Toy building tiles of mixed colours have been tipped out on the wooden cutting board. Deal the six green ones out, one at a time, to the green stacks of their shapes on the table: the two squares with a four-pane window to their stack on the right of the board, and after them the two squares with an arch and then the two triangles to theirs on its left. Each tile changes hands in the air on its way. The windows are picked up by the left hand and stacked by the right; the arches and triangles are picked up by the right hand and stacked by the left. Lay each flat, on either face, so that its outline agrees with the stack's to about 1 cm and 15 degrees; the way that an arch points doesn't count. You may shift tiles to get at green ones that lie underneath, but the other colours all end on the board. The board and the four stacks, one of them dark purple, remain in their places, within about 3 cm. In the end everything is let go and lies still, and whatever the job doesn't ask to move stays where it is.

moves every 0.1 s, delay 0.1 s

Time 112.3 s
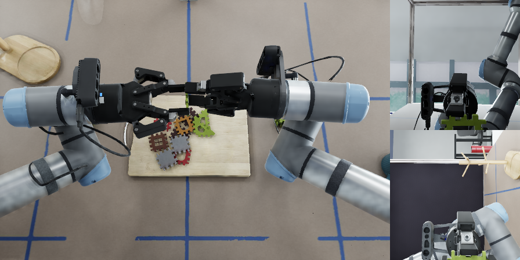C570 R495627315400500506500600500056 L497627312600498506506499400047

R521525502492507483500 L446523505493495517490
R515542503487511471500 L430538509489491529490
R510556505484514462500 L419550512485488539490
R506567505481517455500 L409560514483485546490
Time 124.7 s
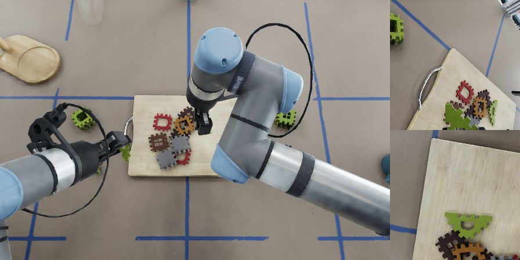C570 R501683329488599507518509402087 L459667302539578549571441537040

R502510501495505493500 L458543485458455514490
R501505500497503496500 L460541485460457514490
R501503500 L462539486461459513490
L469531489468466511490
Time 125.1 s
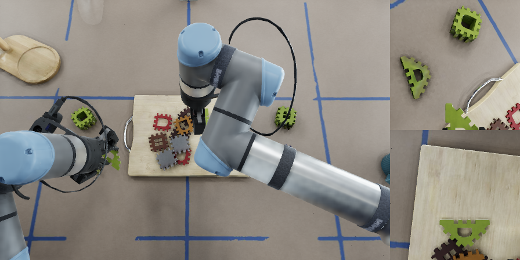C570 R501687329499600500511500401087 L447680298512596524553473580040

L476524492475473508490
L484515495484482505490
L490509497490489503490
L495504499495494502490
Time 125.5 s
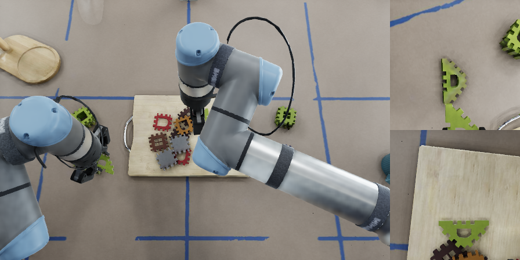C570 R501687329500600499511499401087 L441686296501600503533497594040

L497502500497497501490
hold
hold
hold
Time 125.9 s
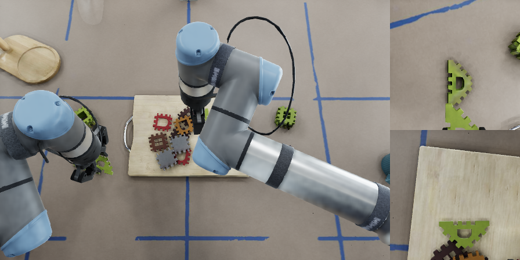C570 R502687329500600499510499401087 L440687296500600500530500595040

hold
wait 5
R503504500 L497502501
R506507501 L494504502
R515517502 L482513506
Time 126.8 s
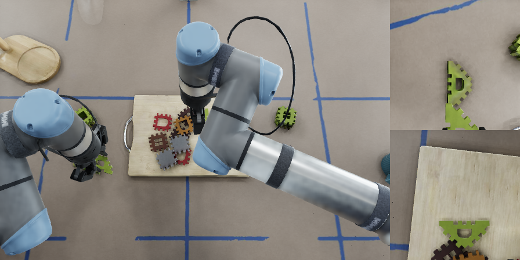C570 R502687329500600500511500401087 L440687296500600499529501596040

R524528503 L470522509
R527533503 L463528511
R526535503 L460531512
R520530503 L468529509
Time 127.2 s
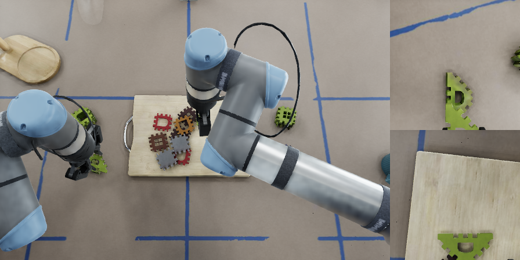C570 R506692329500600500511500401087 L435691298500600500529500596040

R513525502 L477525506
R508518501 L486520503
R504513500 L492515502
R502509499 L496510501
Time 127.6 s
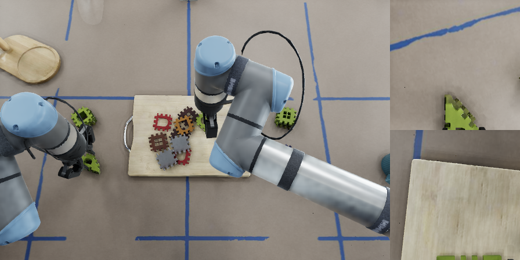C570 R510698330500600500511500401087 L428697300500600500529500596040

R501506499 L498506500
R500504498 L499504499
R500502498 L499502499
R500502498500500500473 L500502499500501500514
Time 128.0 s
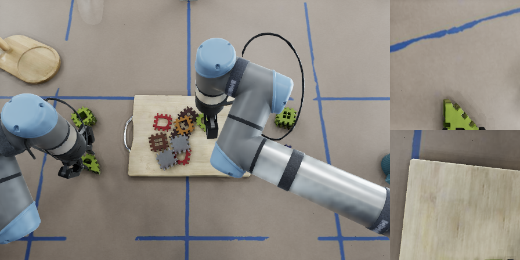C570 R510700330500600500511500401087 L428699300500600500529500596040

R500501499500500500473 L500501499500500500510
R500501500500500500473 L500501499500500500510
L500500500500500500510
R500500500500500500483
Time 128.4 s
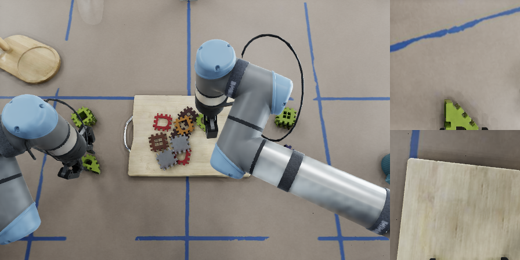C570 R510700330500600500511500401074 L428699300500600500530500596048

R501497499500500500487
R501497499500500500486
R501497500500500500486
R500497500
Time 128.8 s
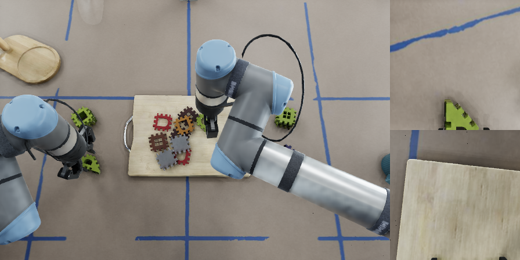C570 R510700330500600500511500401073 L428699300500600500530500596049

R500498500
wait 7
R499489501501500502490 L502490500502502499500
R499478500501499503490 L503479500503503499500
R495464497504496512490 L510469502509509495500
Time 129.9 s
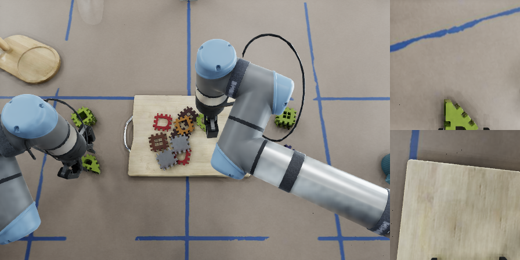C570 R510699330500600500511500401073 L428699300500600500530500595049

R492453494507493520490 L516462504515514492500
R487442490511489531490 L527455506523523486500
R484432486515486541490 L537451506529530482500
R482425483517483548490 L543447507534535479500
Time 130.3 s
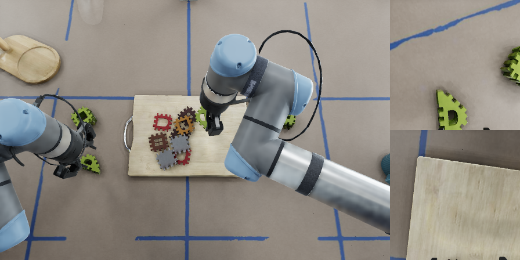C570 R508689329485599505515507401073 L432690301507599511540487591049

R481420481518482552490 L547444508538537477500
R481416479519481554490 L549441508540539476500
R481414478519480555490 L550440508540539476500
R482413477520480555490 L550439507541540476500
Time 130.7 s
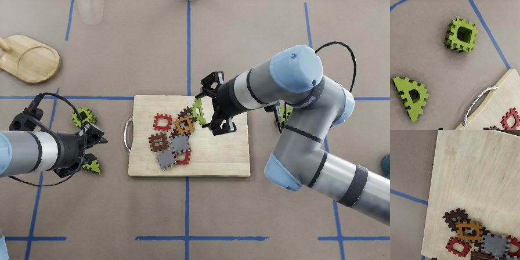C570 R503671325445582513522529407073 L443677303532589533559454567049

R483414476520480555490 L549440506541540476500
R485415476520480555490 L548440506541540476500
R486416476519480555490 L548440505541540476500
R487423479517482550490 L548440505541540475500
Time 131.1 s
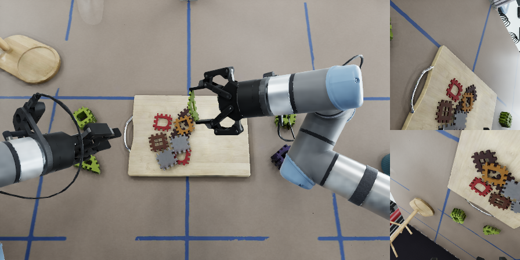C570 R498650320412547512517554417073 L455663305562566543562426525049

R489431481515484545490 L548440505541540475500
R493449486511488534490 L547440505541540475500
R496464490508492524490 L547440505541540475500
R498479493505495515490 L545441504541539476500
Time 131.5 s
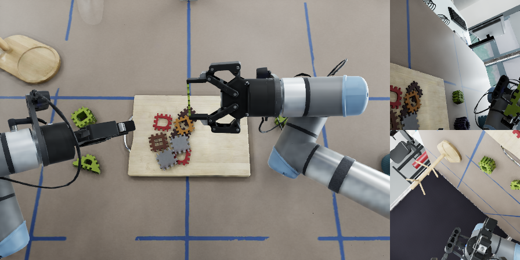C570 R495634316401510503504568427073 L468649307586537535545413479049

R498489496503497508490 L544442504540538476500
R498495497501499504490 L537451503535533479500
R498498498 L531459502530528483500
R498499498 L521472501521520488500
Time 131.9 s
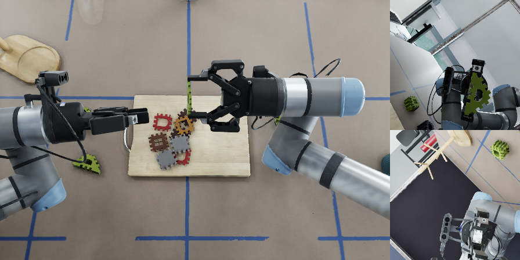C570 R495630315400501500500571429073 L479635308599510513516420442049

R498500499 L513482501514513492500
R499500499 L507490500508507496500
L503495500504503498500
L501498500
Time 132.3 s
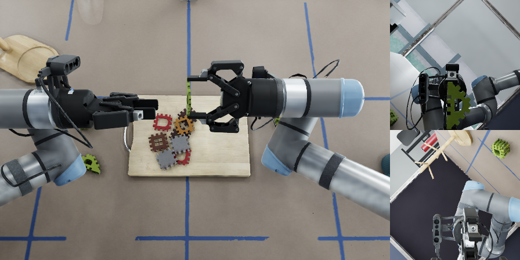C570 R495630314400500500500571429073 L483630308600501501501428430049

hold
hold
hold
hold
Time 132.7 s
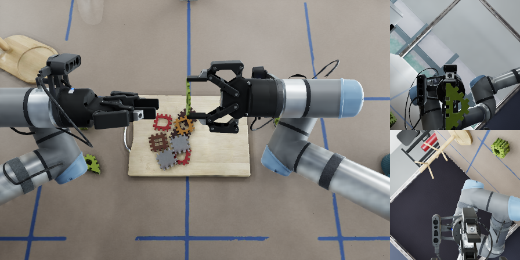C570 R494630314400500500500571429073 L483629308600500500500429429049

L504499501
L508498503500498501500
L522496506500496504500
L535493509501493506500
L541493509501493506500
L543494508501493506500
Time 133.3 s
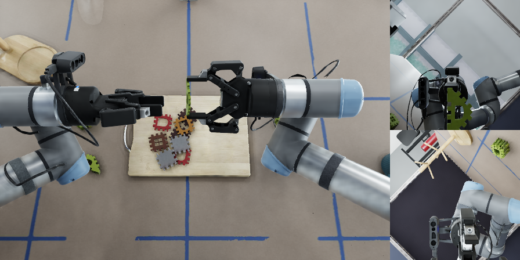C570 R494630314400500500500571429073 L487628310600503503504430429049

L535496506500495504500
L527498504500497502500
L518499501
L511499500
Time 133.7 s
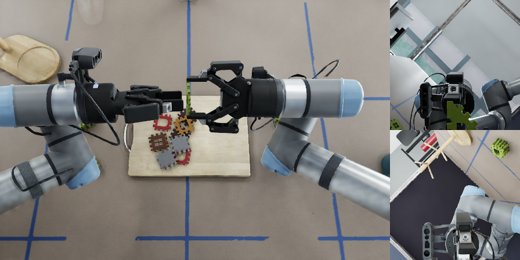C570 R494630314400500500500571429073 L495627311599506508510431429049

L506500500500499500472
L504501500500499501472
L502501499500499501472
L502501499
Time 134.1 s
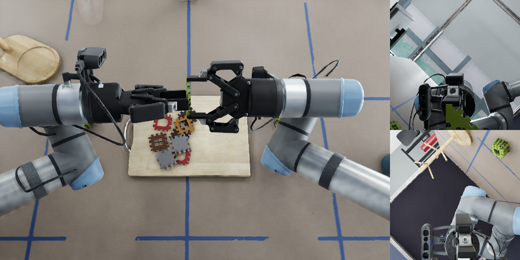C570 R495630314400500500500571429073 L497627312599507508511431429044

L501501499499500500482
L500501499499500500482
L500501499499501500482
hold
R499499499500499500514
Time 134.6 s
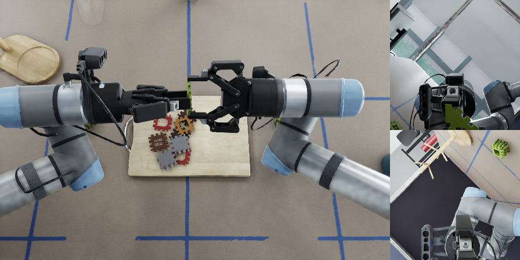C570 R495630315400500501500571429073 L498627312599507509511431429040

R499499499500499500514
R509499499501499499514 L490501498499499500490
R519499499501499498514 L480501497498498501490
R530503499504496491512 L470508495493492504490
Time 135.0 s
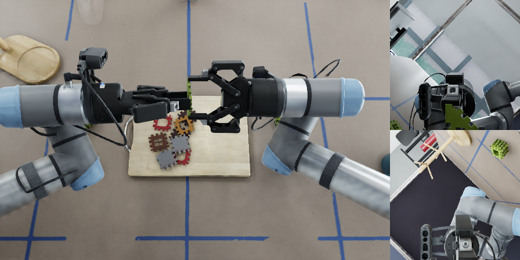C570 R495630314400501500501571429081 L497627311599507509511430429040

R538507498507493483500 L463516495487487507490
R545512497512488472500 L459528493478478511490
R549516496515484463500 L456538491471471515490
R553518495518481456500 L454546489466465518490
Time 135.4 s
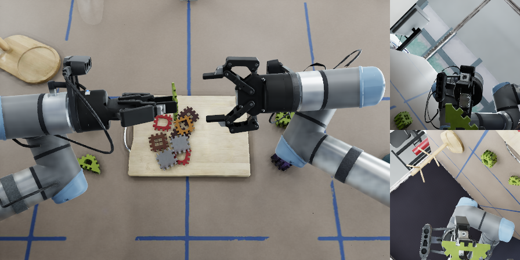C570 R503631314401514495513574434086 L490631310598513517522425438040

R556520494520479451500 L451551488463462520490
R556519494520479451500 L450554487461460521483
R547514494515483461500 L460542490470469517489
R545513494514484462500 L460542489470469517495
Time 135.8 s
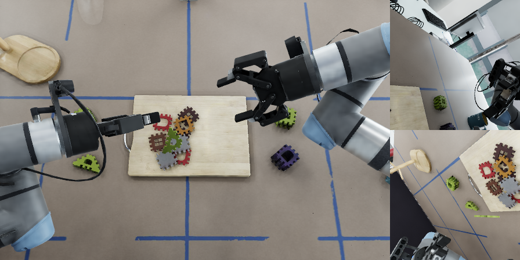C570 R515637314415551487550571451086 L479642308585537538548417473024

R500500500500500500500 L500500500500500500500
R500500500500500500500 L500500500500500500500
R492498501497503507500 L506493502505505497500
R491497500497503508500 L504494502504504498500
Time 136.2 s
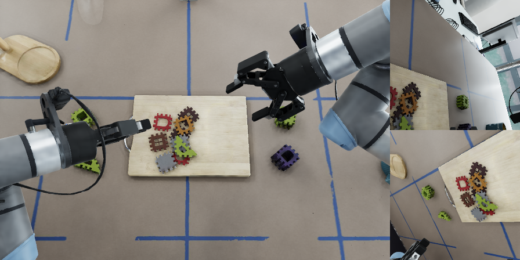C570 R521638314426566485565564460086 L475647307577547543556418489022

R493498499498502506500 L501497501502502499500
R496499499499501503500
R497500499
R498500499
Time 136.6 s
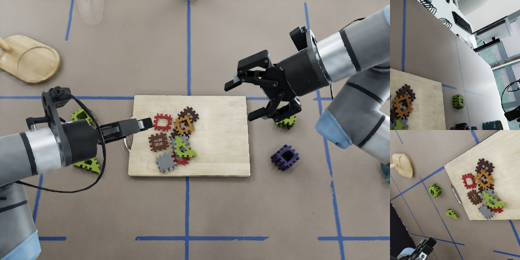C570 R519638314422562486561567457086 L476646307579545542555418486022

R498500499
hold
hold
hold
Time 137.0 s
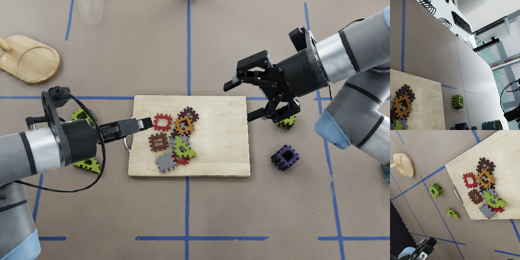C570 R519638314422561486560567457086 L476646307579545542555418486022

hold
hold
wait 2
R499503499500499499475 L498500500499500502500
R497506498501498497475 L495500500498500503500
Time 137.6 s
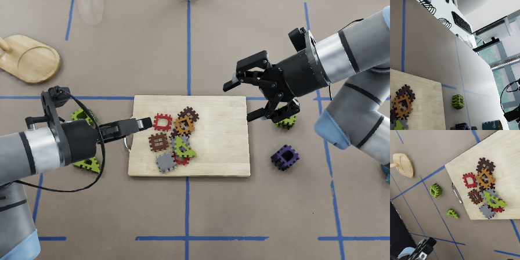C570 R519638314422561486561567457086 L476646307579545542555418486022

R489521492504495489475 L482501500494501512500
R481536487507492481490 L469501499491502520500
R470557480512487470486 L450502499485503531500
R462573474516483461500 L435502498481504541500
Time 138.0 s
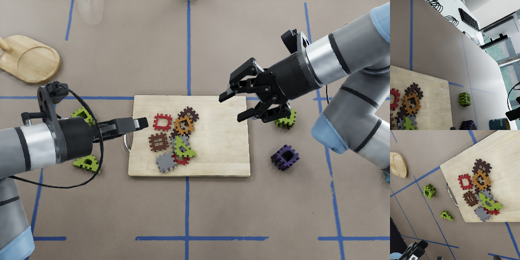C570 R516642313428567485567563461061 L472647307575553539562422489022

R457585469518480454500 L422502497477504547500
R455593465519478449500 L415501496475504552500
R456592465519477448500 L411499495474504553500
R459589465519477449500 L411497494474504553500
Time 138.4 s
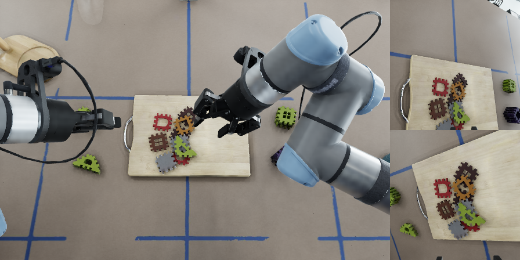C570 R505661307456589488588541478062 L456649308550583526586449497022

R468570471515481459500 L420496494476503547500
R477552477511485468500 L428496494478503542500
R485532485507491480500 L446495494483502532500
R491518491504495488500 L463495495488502521500
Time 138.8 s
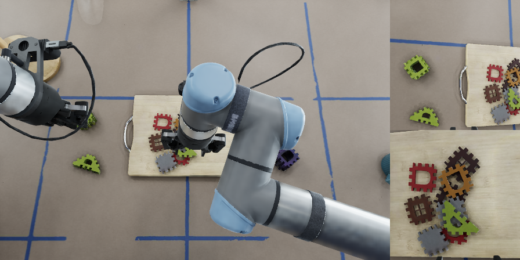C570 R497679300492600497600508497062 L437649307515599508599485501022

R495510495502497494500 L479495496493501512500
R498505498501499497500 L490497498496501506500
R499503499 L496498499498501503500
L499498500
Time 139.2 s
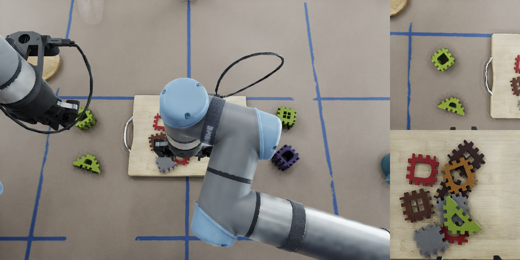C570 R495682299499600499600501500062 L430648306501600500600499501022

hold
hold
hold
hold
